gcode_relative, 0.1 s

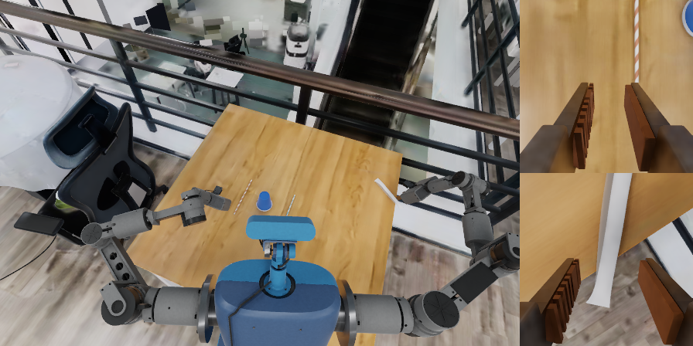R 519 -571 63, 30 22 -93, 60 -80 0, 34. L 425 225 128, 42 -15 -90, -35 -94 0, 17. Camera -121 35 1138, 57 2 -82, 4 -100 0

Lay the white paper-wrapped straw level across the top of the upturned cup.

T1 G91 G1 X-0.3 Y0.4 Z-6.7 A0.0 B-0.1 C-1.3 S34.8
T2 G91 G1 X0.0 Y0.0 Z0.0 A0.0 B0.0 C0.0 S17.8
